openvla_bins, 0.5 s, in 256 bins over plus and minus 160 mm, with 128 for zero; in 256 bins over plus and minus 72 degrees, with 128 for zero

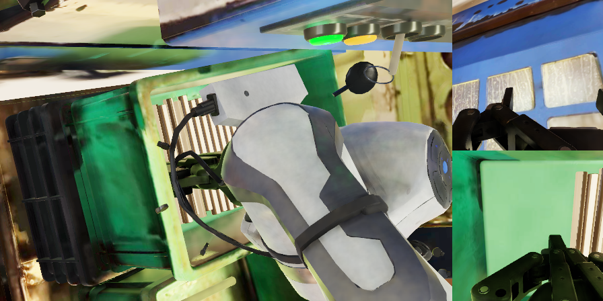R -72 24 873, -76 3 65, 63 -21 74, 0. L -391 -71 205, -49 -38 78, -73 -30 -61, 88. Camera 817, 68 -10 -73

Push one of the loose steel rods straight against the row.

167 139 102 135 127 135 123 128 128 128 128 128 128 255
